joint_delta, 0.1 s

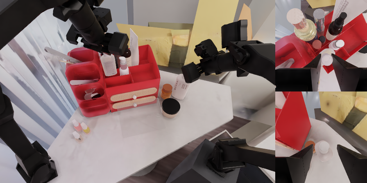R joints -47 65 55 -38 -17 -18, 312 -245 193, 63 32 -71, 45 -89 -1, 49. L joints 21 103 121 -84 -6 -13, 314 81 284, 38 -17 -91, -41 -91 0, 17. Camera -101 -10 571, 63 -3 -78, -5 -100 0

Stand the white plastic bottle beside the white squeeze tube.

R511515461557507508497 L503501459525505501485
